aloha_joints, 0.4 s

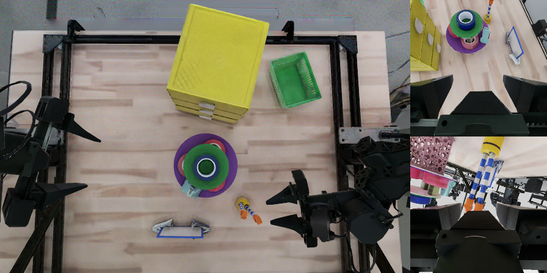R joints 43 69 9 40 31 -9, -144 -176 128, -18 95 -26, -91 -26 -31, 53. L joints 5 63 79 -71 12 -163, -13 205 300, -16 -59 -79, -97 26 1, 78. Camera 1 3 699, 8 -2 -100, 0 -100 2
[0.096, 1.103, 1.380, -1.245, 0.212, -2.851, 0.99, 0.758, 1.202, 0.165, 0.707, 0.549, -0.157, 0.67]

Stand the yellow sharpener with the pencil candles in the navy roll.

[0.096, 1.103, 1.380, -1.245, 0.212, -2.851, 1.00, 0.762, 1.558, 0.166, 0.992, 0.589, 0.083, 0.68]
